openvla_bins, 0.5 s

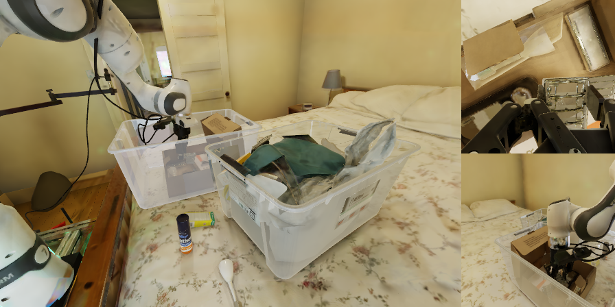R -232 7 901, -9 88 47, 4 -47 88, 47. Camera 431, -8 -89 -45

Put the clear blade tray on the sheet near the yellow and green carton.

128 126 125 128 127 127 19
